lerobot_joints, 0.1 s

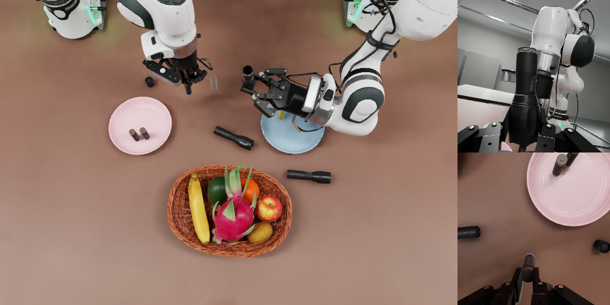R joints 41 8 12 -128 -3 135 85, 320 -103 149, 0 -4 -100, -49 -87 3, 18. L joints -7 33 -16 -126 -99 86 146, 385 68 245, -23 -93 27, -94 29 19, 38. Camera 856 33 1050, -33 -2 -94, 0 100 -2
{"right_j1.pos": 40.6, "right_j2.pos": 8.4, "right_j3.pos": 11.9, "right_j4.pos": -128.2, "right_j5.pos": -3.4, "right_j6.pos": 135.4, "right_j7.pos": 85.1, "right_grip.pos": 20, "left_j1.pos": -7.0, "left_j2.pos": 33.2, "left_j3.pos": -15.8, "left_j4.pos": -126.3, "left_j5.pos": -98.5, "left_j6.pos": 86.3, "left_j7.pos": 145.8, "left_grip.pos": 42}

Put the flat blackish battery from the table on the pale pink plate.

{"right_j1.pos": 37.7, "right_j2.pos": 6.2, "right_j3.pos": 9.7, "right_j4.pos": -132.8, "right_j5.pos": 0.1, "right_j6.pos": 139.2, "right_j7.pos": 87.1, "right_grip.pos": 0, "left_j1.pos": -7.0, "left_j2.pos": 33.2, "left_j3.pos": -15.8, "left_j4.pos": -126.3, "left_j5.pos": -98.5, "left_j6.pos": 86.3, "left_j7.pos": 145.8, "left_grip.pos": 0}
